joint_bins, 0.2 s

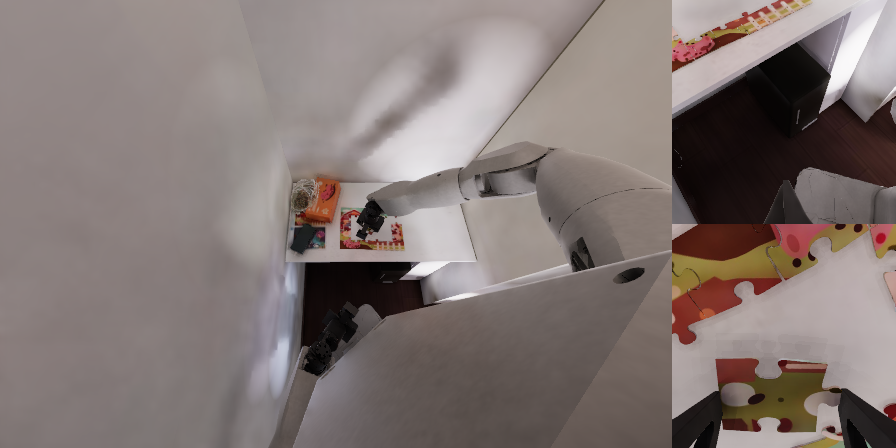R joints -39 -54 91 74 16 -6 42, 430 -378 56, 0 1 -100, 93 37 0, 61. L joints -17 34 -49 -109 -7 18 21, 201 -66 181, 20 -75 -63, -97 -25 -1, 0. Torso joints -36. Base. Head -38 65. Camera 183 7 983, 34 -27 -90, -62 -79 0

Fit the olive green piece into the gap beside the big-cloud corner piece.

128 122 132 125 135 142 125 160 128 128 128 128 128 128 128 0 128 128 128 128 128 128
